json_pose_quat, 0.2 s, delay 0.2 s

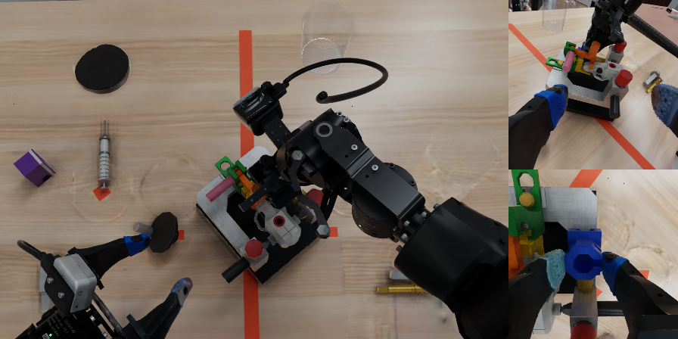R 358 -49 86, 20 16 -97, 62 -79 0, 30. L 233 89 167, 62 -77 -16, -71 -63 31, 69. Camera 129 -4 816, 30 -1 -95, -4 -100 0
{"right": {"position": [0.358, -0.049, 0.086], "rotation": [0.041, -0.937, -0.324, -0.121], "gripper": 0.030}, "left": {"position": [0.233, 0.089, 0.167], "rotation": [0.370, 0.730, -0.216, 0.533], "gripper": 0.069}}

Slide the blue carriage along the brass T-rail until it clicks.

{"right": {"position": [0.344, -0.062, 0.084], "rotation": [0.039, -0.940, -0.319, -0.110], "gripper": 0.000}, "left": {"rotation": [0.369, 0.730, -0.216, 0.533], "gripper": 0.070}}
